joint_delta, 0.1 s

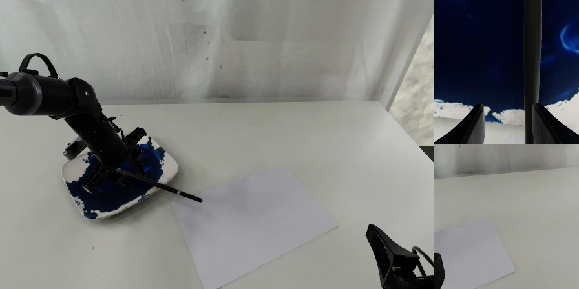R joints -1 0 1 0 20 6, 178 -280 165, 96 10 -28, 8 -99 -9, 100. L joints -12 118 -78 -20 50 -62, 389 165 56, 7 -23 -97, 85 -49 18, 33. Camera -5 -36 486, 76 2 -65, 0 -100 -4

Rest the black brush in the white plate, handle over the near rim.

L410496450580553348501
